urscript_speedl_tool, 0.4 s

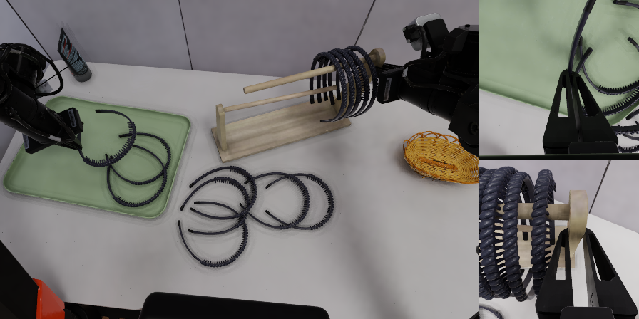R 261 442 408, -27 51 82, 95 0 32, 12. L -338 565 314, 12 98 13, 91 -16 38, 2. Camera 657, 0 89 45, 100 0 0

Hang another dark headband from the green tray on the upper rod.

speedl(in_tool([0.000, 0.000, 0.000, 0.00, 0.00, 0.00]), a=5) # right
rq_move(255) # right
speedl(in_tool([0.024, 0.205, -0.022, -0.78, 0.28, -0.95]), a=5) # left
rq_move(255) # left
